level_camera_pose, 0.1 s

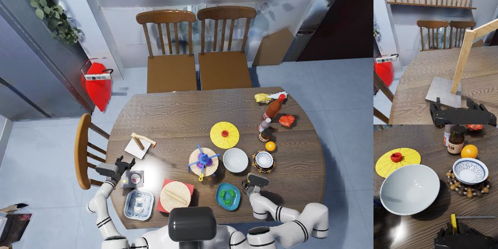R 328 1269 216, 12 87 49, 96 3 -29, 24. L -349 1180 328, 18 59 79, 98 -3 -21, 64. Camera 1302, -2 91 41, 100 2 0
R582817304512587549596503471024 L413795332518559579598497479064

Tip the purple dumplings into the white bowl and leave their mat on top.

R582813305512586549596503471024
